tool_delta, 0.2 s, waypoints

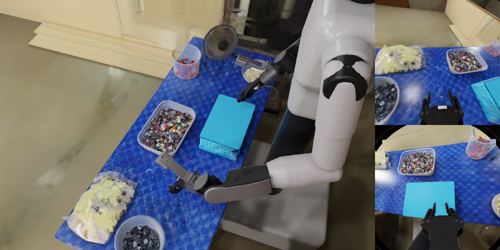R 231 994 864, -52 85 5, 37 18 91, 30. L -45 1041 496, -42 78 46, 55 -18 82, 57. Camera 1172, 0 81 58, 100 0 0

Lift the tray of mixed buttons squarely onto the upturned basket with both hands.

R593481578503502504510 L552541575496506486482
